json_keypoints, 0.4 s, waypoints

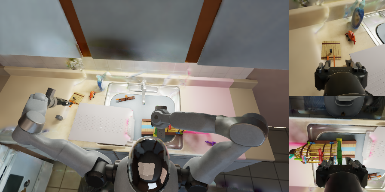R 309 -56 219, 27 0 -96, -4 100 -1, 38. L 503 617 95, 48 -17 -86, -32 -95 1, 51. Camera -95 11 1228, 52 3 -85, 6 -100 1
{"right": {"points": [277.3, -56.6, 334.2, 310.6, -85.0, 218.7, 308.3, -27.0, 218.4]}, "left": {"points": [445.3, 637.9, 198.1, 491.8, 583.8, 95.3, 514.4, 650.7, 94.6]}}

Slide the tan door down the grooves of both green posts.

{"right": {"points": [277.1, -56.5, 334.2, 310.5, -85.0, 218.8, 308.2, -26.7, 218.5]}, "left": {"points": [451.9, 651.8, 195.9, 499.3, 598.5, 92.9, 520.8, 666.9, 92.4]}}
